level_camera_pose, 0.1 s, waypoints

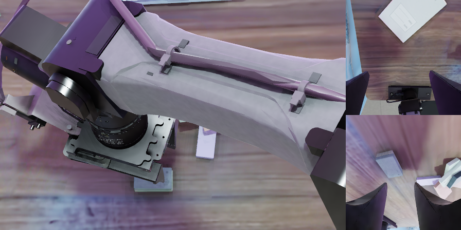R -8 660 184, 4 100 -3, 30 1 95, 39. L -385 401 277, -1 89 45, 100 0 3, 87. Camera 708, 1 94 34, 100 -1 0
R498665296504600497530501595039 L404600319499589545600500503087

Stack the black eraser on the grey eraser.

R499661302501600494565504576040
